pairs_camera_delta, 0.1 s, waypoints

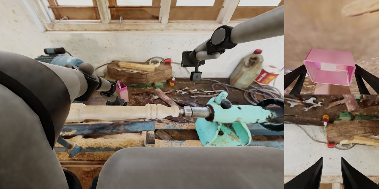R 236 -165 590, -5 6 100, -100 5 -6, 35. L -166 102 756, 4 60 80, -97 -17 18, 88. Base. Camera 637, 0 -70 -72

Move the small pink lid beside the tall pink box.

R: position x=+0 y=+0 z=+0 rotation rx=+0.0 ry=-0.9 rz=-0.2 grip=+1 | L: position x=+1 y=+4 z=-5 rotation rx=+0.0 ry=+0.8 rz=-0.3 grip=+2 | base forward=+0 left=+0 turn_left=+0.0
